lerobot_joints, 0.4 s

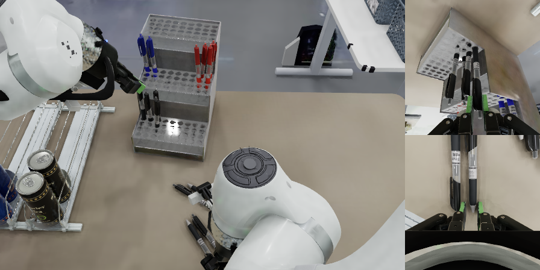R joints 22 -5 31 -149 3 147 17, 264 -68 15, 0 0 -100, 57 -82 0, 18. L joints -18 5 -3 -121 -39 153 -114, 616 141 175, 33 -48 -81, 82 58 -1, 15. Camera 8 5 719, 65 -2 -76, 0 -100 2
{"right_j1.pos": 22.4, "right_j2.pos": -4.6, "right_j3.pos": 30.6, "right_j4.pos": -149.2, "right_j5.pos": 2.8, "right_j6.pos": 146.7, "right_j7.pos": 16.9, "right_grip.pos": 20, "left_j1.pos": -17.6, "left_j2.pos": 5.1, "left_j3.pos": -3.1, "left_j4.pos": -121.4, "left_j5.pos": -39.1, "left_j6.pos": 152.7, "left_j7.pos": -114.1, "left_grip.pos": 17}

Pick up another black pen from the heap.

{"right_j1.pos": 21.6, "right_j2.pos": -2.6, "right_j3.pos": 30.5, "right_j4.pos": -147.0, "right_j5.pos": 0.8, "right_j6.pos": 146.0, "right_j7.pos": 17.8, "right_grip.pos": 19, "left_j1.pos": -17.6, "left_j2.pos": 5.1, "left_j3.pos": -3.2, "left_j4.pos": -121.5, "left_j5.pos": -39.1, "left_j6.pos": 152.7, "left_j7.pos": -114.1, "left_grip.pos": 0}
